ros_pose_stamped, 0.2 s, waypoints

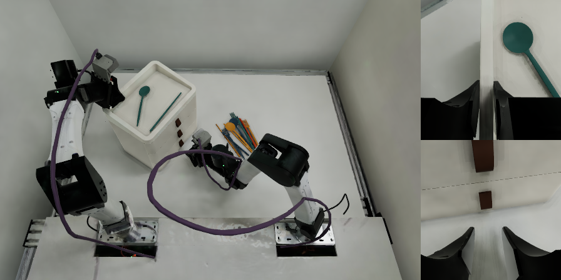R 303 97 49, 65 72 -24, 74 -67 0, 33. L 392 333 266, 71 -48 -52, -55 -83 2, 16. Camera -182 37 964, 50 -1 -87, 0 -100 2
right_pose: {position: {x: 0.3026, y: 0.0972, z: 0.0492}, orientation: {x: -0.719, y: -0.318, z: -0.565, w: 0.250}}
right_gripper: {position: 0.0333}
left_pose: {position: {x: 0.3923, y: 0.3330, z: 0.2664}, orientation: {x: 0.836, y: -0.249, z: 0.466, w: 0.149}}
left_gripper: {position: 0.0159}

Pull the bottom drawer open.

right_pose: {position: {x: 0.3304, y: 0.1313, z: 0.0312}, orientation: {x: -0.721, y: -0.320, z: -0.563, w: 0.247}}
right_gripper: {position: 0.0338}
left_pose: {position: {x: 0.3920, y: 0.3331, z: 0.2663}, orientation: {x: 0.836, y: -0.245, z: 0.469, w: 0.147}}
left_gripper: {position: 0.0000}
